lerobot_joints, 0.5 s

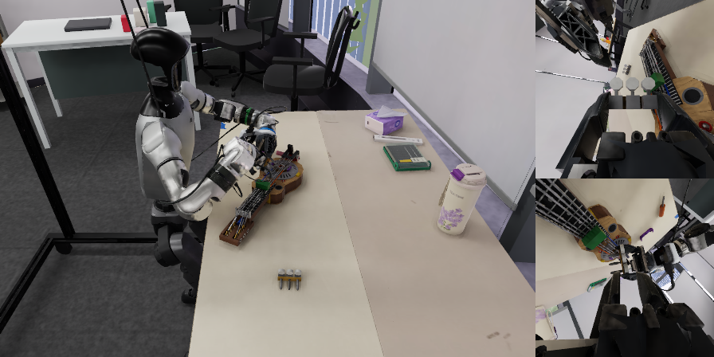R joints -44 -62 13 -22 -35 -66 42, 235 -44 167, 26 74 -63, -54 65 54, 22. L joints -48 42 -39 26 10 -68 -31, 265 2 124, -3 -97 -23, -31 23 -92, 58. Camera 257 -963 768, 1 81 -59, 100 -2 0
{"right_j1.pos": -44.4, "right_j2.pos": -61.9, "right_j3.pos": 13.4, "right_j4.pos": -22.0, "right_j5.pos": -35.2, "right_j6.pos": -66.4, "right_j7.pos": 42.3, "right_grip.pos": 27, "left_j1.pos": -48.3, "left_j2.pos": 42.3, "left_j3.pos": -38.9, "left_j4.pos": 26.5, "left_j5.pos": 10.4, "left_j6.pos": -67.8, "left_j7.pos": -30.6, "left_grip.pos": 71}

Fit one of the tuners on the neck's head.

{"right_j1.pos": -51.8, "right_j2.pos": -58.9, "right_j3.pos": 18.6, "right_j4.pos": -22.8, "right_j5.pos": -40.3, "right_j6.pos": -70.9, "right_j7.pos": 44.8, "right_grip.pos": 26, "left_j1.pos": -48.3, "left_j2.pos": 42.3, "left_j3.pos": -38.9, "left_j4.pos": 26.5, "left_j5.pos": 10.4, "left_j6.pos": -67.8, "left_j7.pos": -30.6, "left_grip.pos": 53}
